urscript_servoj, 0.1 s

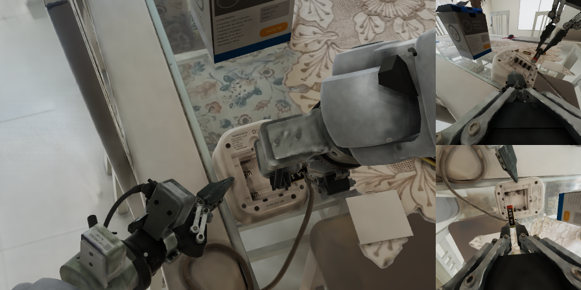R joints -95 -76 46 110 84 -23 -17, 502 -173 85, 34 -4 -94, 94 -2 34, 14. L joints 31 -56 18 -101 -38 16 16, 534 -83 56, 49 -84 -23, -86 -51 -1, 0. Camera 122 67 815, 52 -17 -84, -31 -95 0
servoj([-1.6607, -1.3236, 0.8108, 1.9256, 1.4595, -0.3985, -0.2949]) # right
rq_move(216) # right
servoj([0.5396, -0.9760, 0.3221, -1.7647, -0.6693, 0.2840, 0.2770]) # left
rq_move(255) # left

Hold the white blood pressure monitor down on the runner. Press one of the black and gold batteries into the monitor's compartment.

servoj([-1.6756, -1.3584, 0.8294, 1.9256, 1.4519, -0.4116, -0.2750]) # right
rq_move(255) # right
servoj([0.5424, -0.9749, 0.3317, -1.7585, -0.6688, 0.3026, 0.2758]) # left
